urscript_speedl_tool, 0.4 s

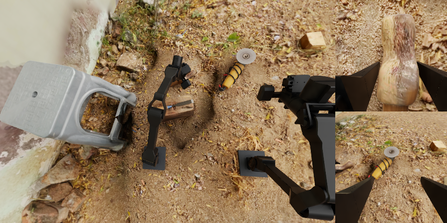R 384 580 241, 5 63 78, 100 -2 -5, 86. L -13 867 466, 30 89 35, 49 17 -85, 61. Camera 909, -14 96 24, 99 15 0

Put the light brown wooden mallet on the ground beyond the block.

speedl(in_tool([0.000, 0.000, 0.000, 0.00, 0.00, 0.00]), a=5) # right
rq_move(1) # right
speedl(in_tool([-0.004, 0.003, 0.013, 0.00, 0.00, 0.00]), a=5) # left
rq_move(193) # left
